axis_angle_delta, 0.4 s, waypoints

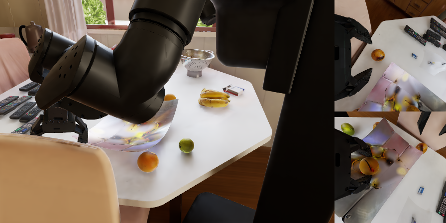R 362 -23 64, -1 32 -95, 77 -60 -21, 70. L 411 285 93, 36 -10 -93, -66 -73 -18, 88. Camera -160 646 547, 43 -77 -48, -87 -48 0

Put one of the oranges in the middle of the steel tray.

right position: 0.2 -0.1 -1.1; rotation: -0.28 0.26 0.93 0.4; gripper: 2.8
left position: 0.0 0.0 0.0; rotation: -0.05 -0.99 0.10 0.1; gripper: 8.8
